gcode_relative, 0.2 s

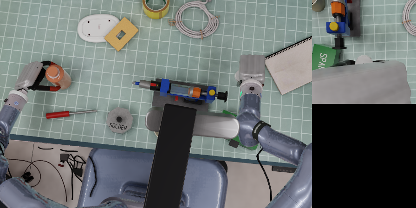R 491 -225 164, 1 20 -98, 100 -4 0, 38, tips -13 66 147, -28 118 144, -27 76 81, -46 82 80, -64 89 75. L 430 393 75, 22 -88 -41, 97 24 0, 62, tips 14 53 146, 28 131 144, 26 80 79, 43 82 74, 61 89 69. Camera 141 7 1386, 18 2 -98, 13 -99 0

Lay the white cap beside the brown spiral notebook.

T1 G91 G1 X-9.7 Y-24.6 Z-37.2 A-0.1 B-0.2 C-3.3 S0.0
T2 G91 G1 X0.0 Y0.0 Z0.0 A0.0 B0.0 C0.0 S17.9
